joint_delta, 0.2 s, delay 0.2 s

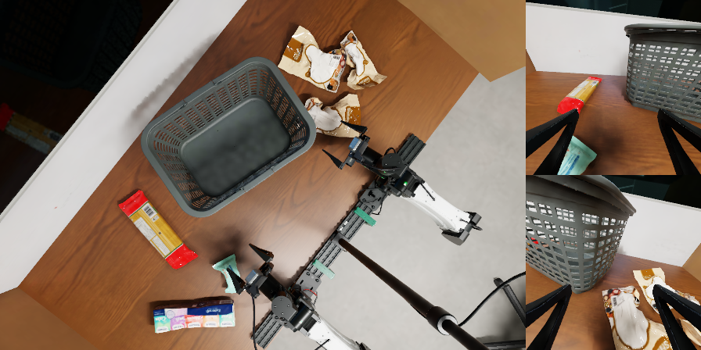R joints 2 0 0 -5 -3 -11, 242 -234 172, 99 8 -9, 10 -98 18, 98. L joints -5 1 0 -6 1 -5, 243 231 171, 99 -7 -10, -6 -99 8, 98. Camera 324 25 1275, 2 -3 -100, -79 -61 0

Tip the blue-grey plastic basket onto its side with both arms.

R507547521533484556459 L457554523536457552460
